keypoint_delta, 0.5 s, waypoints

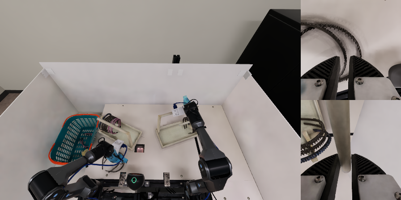R 260 682 488, 25 78 57, -28 -50 82, 17. L -202 887 204, 11 99 -2, 94 -11 -32, 14. Camera 923, 1 77 64, 100 -1 0

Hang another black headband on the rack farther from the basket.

R500500500495491513505509485 L500512501508498497499501500
